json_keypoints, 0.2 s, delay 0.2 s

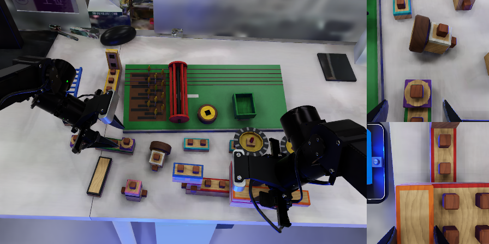R 271 -159 84, 1 38 -93, 100 1 2, 31. L 394 157 59, -6 -76 -64, -100 7 1, 49. Camera -1 -2 701, 57 1 -82, 8 -100 4
{"right": {"points": [269.2, -203.9, 194.8, 245.3, -159.0, 83.2, 296.5, -158.5, 84.1]}, "left": {"points": [401.2, 248.6, 135.5, 359.7, 159.4, 58.7, 428.1, 154.3, 58.3]}}

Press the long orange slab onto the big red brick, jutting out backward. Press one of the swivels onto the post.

{"right": {"points": [268.3, -204.8, 194.7, 236.8, -160.3, 82.8, 302.9, -159.7, 83.9]}, "left": {"points": [405.5, 249.4, 144.2, 363.7, 173.1, 54.5, 431.5, 159.2, 61.7]}}
